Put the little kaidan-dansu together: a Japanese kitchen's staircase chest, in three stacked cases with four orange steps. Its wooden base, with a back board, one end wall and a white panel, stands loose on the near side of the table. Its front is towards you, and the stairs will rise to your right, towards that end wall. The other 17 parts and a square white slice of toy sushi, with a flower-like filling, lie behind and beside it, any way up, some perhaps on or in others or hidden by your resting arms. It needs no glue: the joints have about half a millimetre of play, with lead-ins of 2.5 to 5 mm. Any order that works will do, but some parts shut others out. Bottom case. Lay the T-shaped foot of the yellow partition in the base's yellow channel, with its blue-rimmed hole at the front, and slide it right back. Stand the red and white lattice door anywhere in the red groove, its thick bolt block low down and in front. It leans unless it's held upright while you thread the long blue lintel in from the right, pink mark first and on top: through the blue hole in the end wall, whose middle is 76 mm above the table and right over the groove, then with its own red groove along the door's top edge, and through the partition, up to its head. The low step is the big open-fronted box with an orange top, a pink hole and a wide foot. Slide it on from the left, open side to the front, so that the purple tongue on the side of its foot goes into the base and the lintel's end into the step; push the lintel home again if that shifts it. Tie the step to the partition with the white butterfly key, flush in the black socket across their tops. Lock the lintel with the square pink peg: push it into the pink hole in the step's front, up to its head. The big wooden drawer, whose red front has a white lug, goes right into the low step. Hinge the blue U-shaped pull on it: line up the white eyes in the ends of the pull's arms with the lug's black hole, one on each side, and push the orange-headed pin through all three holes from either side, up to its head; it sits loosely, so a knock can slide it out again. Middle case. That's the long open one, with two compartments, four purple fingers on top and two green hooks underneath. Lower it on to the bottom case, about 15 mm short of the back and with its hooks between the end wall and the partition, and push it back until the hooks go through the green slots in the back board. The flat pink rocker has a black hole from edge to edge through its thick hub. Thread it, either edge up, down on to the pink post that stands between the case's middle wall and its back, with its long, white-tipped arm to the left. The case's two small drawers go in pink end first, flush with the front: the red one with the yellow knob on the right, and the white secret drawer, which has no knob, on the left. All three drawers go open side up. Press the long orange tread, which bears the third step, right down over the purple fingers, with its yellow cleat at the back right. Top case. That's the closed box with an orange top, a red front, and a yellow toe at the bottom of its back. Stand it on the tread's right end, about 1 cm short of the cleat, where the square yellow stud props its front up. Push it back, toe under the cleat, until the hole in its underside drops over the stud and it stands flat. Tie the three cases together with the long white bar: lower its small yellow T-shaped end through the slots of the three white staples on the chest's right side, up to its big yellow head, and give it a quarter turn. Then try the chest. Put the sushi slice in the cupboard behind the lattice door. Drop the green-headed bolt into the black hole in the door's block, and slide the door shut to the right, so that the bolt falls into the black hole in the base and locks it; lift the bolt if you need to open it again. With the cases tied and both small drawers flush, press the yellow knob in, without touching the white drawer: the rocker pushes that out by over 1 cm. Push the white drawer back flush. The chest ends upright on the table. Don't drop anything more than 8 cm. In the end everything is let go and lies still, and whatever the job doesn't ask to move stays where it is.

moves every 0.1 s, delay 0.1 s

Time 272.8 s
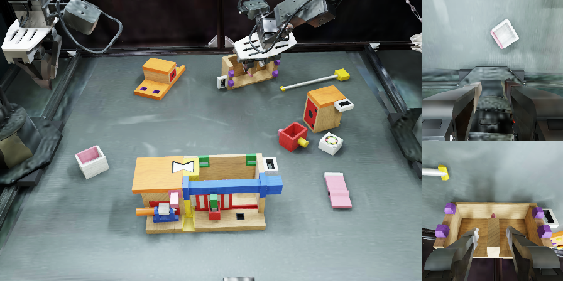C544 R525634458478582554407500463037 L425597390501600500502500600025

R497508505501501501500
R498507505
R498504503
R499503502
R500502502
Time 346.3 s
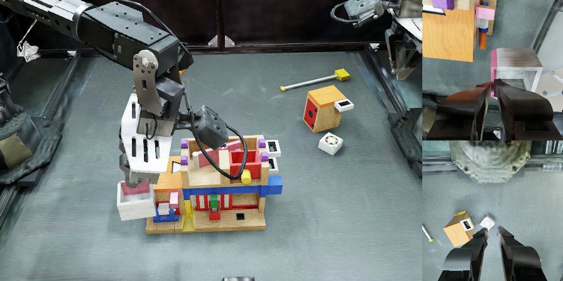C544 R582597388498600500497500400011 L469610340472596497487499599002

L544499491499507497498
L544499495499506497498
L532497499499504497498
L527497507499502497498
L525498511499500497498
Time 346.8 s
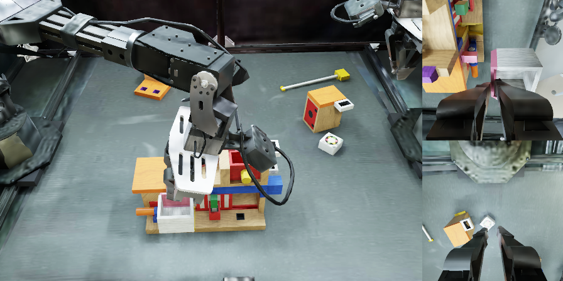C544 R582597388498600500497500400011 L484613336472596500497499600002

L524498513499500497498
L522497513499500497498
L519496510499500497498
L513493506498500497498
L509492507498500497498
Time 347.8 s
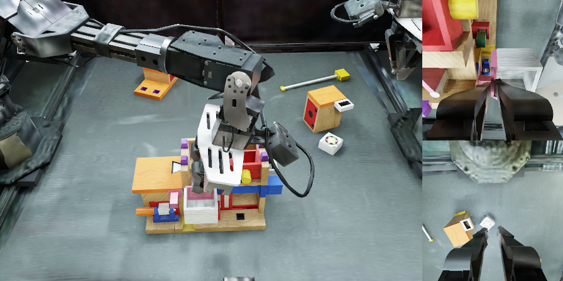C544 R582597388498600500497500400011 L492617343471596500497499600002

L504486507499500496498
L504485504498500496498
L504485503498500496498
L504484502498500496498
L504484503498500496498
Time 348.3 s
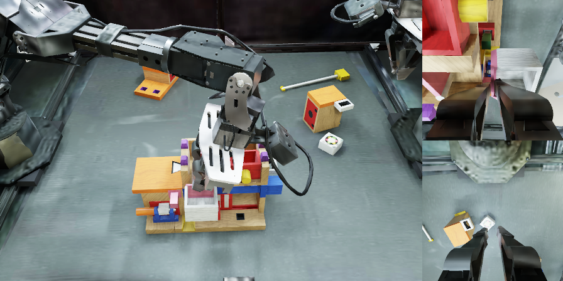C544 R582597388498600500497500400011 L492618345471596500497499600002

L503487502499500496498
L502491501
L502496500
hold
hold
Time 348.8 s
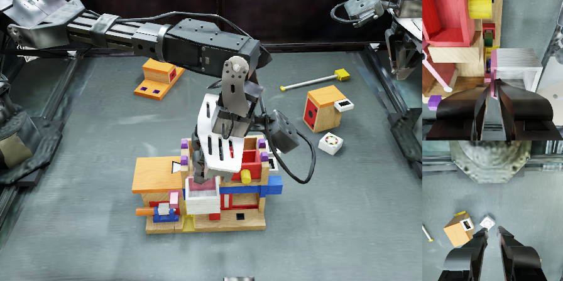C544 R582597388498600500497500400011 L493614346474597499497500600002

hold
L502500501
L502500503
L502500504
L502500506
L500500504
L500500502
hold
L498501500
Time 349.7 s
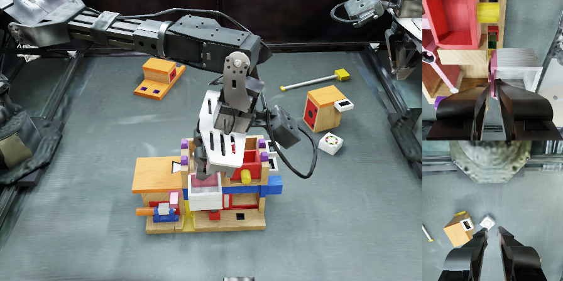C544 R582597388498600500497500400011 L493614347475597499497500600002

L499501501
hold
L499502500
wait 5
L500500502
L499500504
L500500505
L501500507
L502499508
L501500508
L501500508
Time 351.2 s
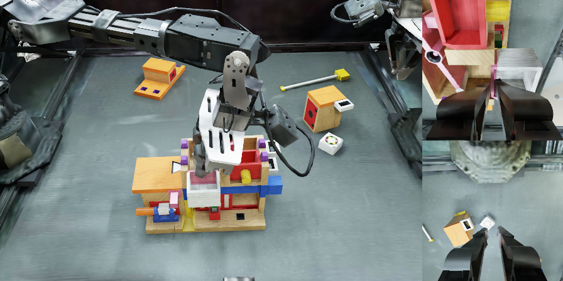C544 R582597388498600500497500400011 L493614349474597499497500600002

L501500509
L501499508
L500500508
L500500509
L501500508
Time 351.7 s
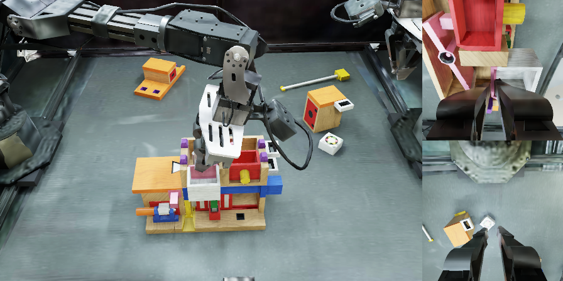C544 R582597388498600500497500400011 L493615352474597499497500600002

L501499508
L501500508
L500500507
L500500505
L501500503
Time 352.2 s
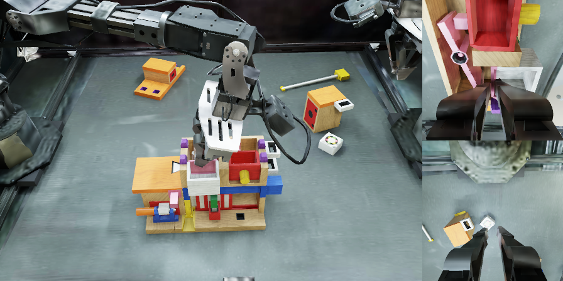C544 R582597388498600500497500400011 L493615355474597499497500600002

L501499502
L501499502
L501499502
L501499502
L501500502
L501500502
L501500502
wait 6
L500500500500499500517
L500500500500499500517
L500500499500500500512
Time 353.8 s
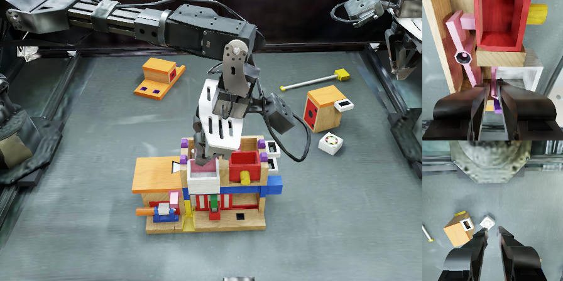C544 R582597388498600500497500400011 L493615356474597499496500600011

L499500496
L499500495
L499500496
L499500496
L499500496
L499500497
L499500498
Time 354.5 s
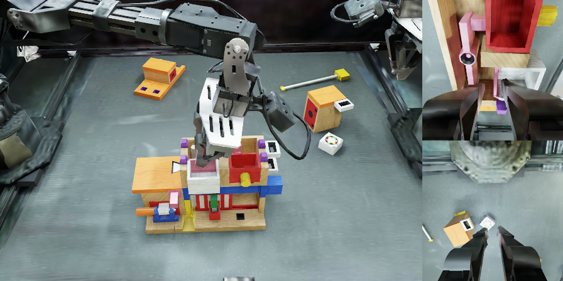C544 R582597388498600500497500400011 L493615356474597499496500600018

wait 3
L502501499
L503502499500499500500
L505491499
L507481499
L506476497502496498500
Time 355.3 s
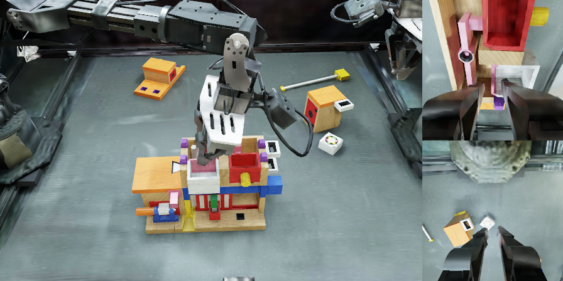C544 R582597388498600500497500400011 L494613356475597499496500600018

L505477495504493495500
L504484495507489493500
L503488496509486492500
L505491494509483490500
L506494493510483490500
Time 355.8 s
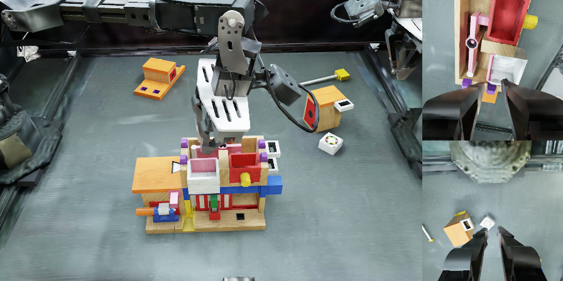C544 R582597388498600500497500400011 L496604354483598504479493598018

L505499490510483490500
L504502488510484490500
L503504487510484490500
L502505487510484490500
L503506489510483490500
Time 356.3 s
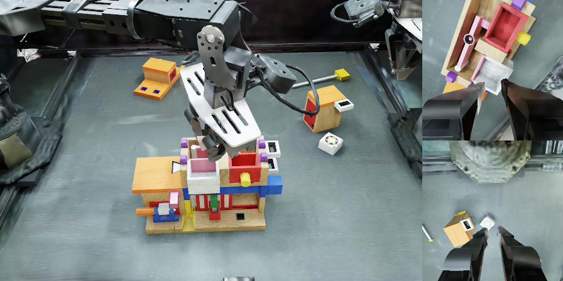C544 R582597388498600500497500400011 L498603348496599515452485586018

L503507489511483490500
L503510490511483491500
L503513490511484492500
L504514489511484492500
L505514489512483491500
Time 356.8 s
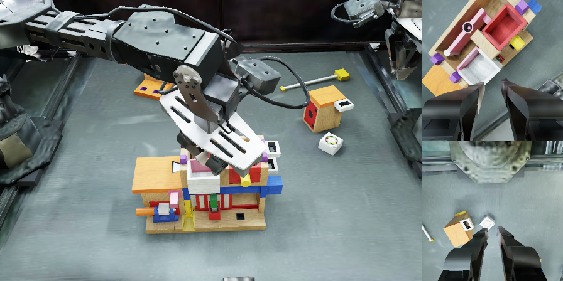C544 R582597388498600500497500400011 L498605342505596529428484567018

L504514489512483491500
L503515489512483491500
L504514490511483491500
L504515492511483491500
L504517495512483492500
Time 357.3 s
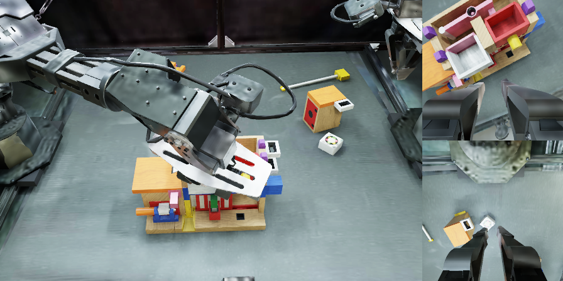C544 R582597388498600500497500400011 L500609336509589544410488542018

L503518496512483492500
L502517501512483492500
L502515506511485492500
L502512508508489494500
L502510509506493497500
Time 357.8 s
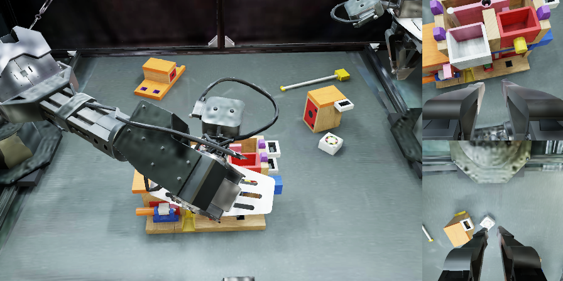C544 R582597388498600500497500400011 L500614335507581558402497517018

L501510510505495498500
L501510512505495499500
L500510512505495499500
L501508512505496499500
L501506510504497500500
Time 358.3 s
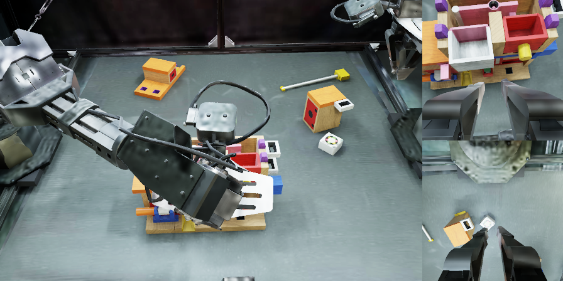C544 R582597388498600500497500400011 L500616337506578562400501510018

L501504508503499501500
L501504508
L501504507
L501504507
L501503507
L501504507
L501503505
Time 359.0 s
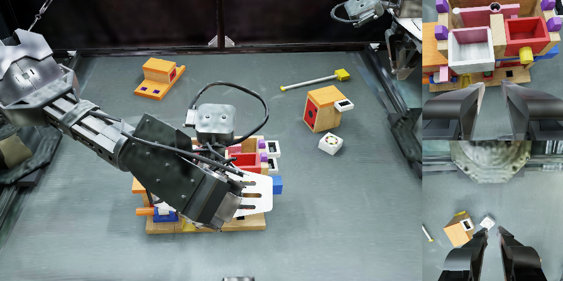C544 R582597388498600500497500400011 L501616338506577564400501508018

L501502503
L500502501
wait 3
L501501502499499500500
L503501505
L502502506
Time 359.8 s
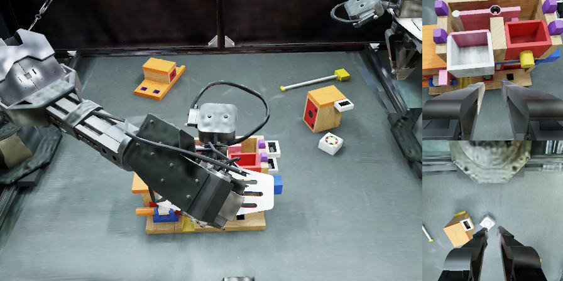C544 R582597388498600500497500400011 L501617340505576564400500508018

L502502506
L501501506
L500499505
L501495506
L501492507498499498500
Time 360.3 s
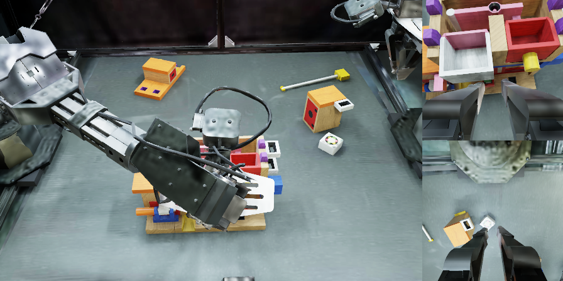C544 R582597388498600500497500400011 L501621342503576565400498508018

L502491506498499497500
L502491507498498497500
L501491507498498497500
L501491506498498498500
L501490507498499498500
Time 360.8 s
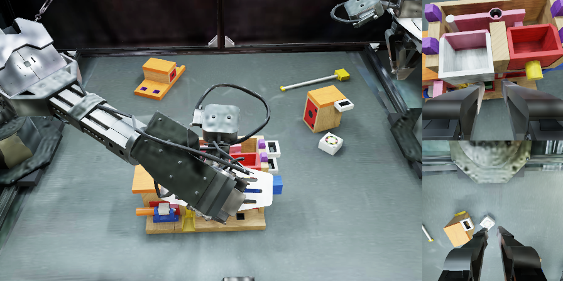C544 R582597388498600500497500400011 L501621345503576565400498508018

L501490508498499497500
L501490507499499497500
L501491507499499497500
L502491508
L502491507499499497500
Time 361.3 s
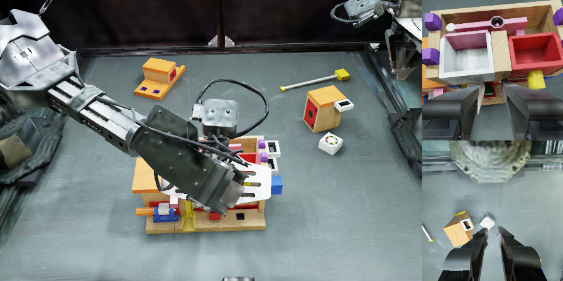C544 R582597388498600500497500400011 L501621347504576565400498508018

L500500500500500500500
hold
hold
hold
hold
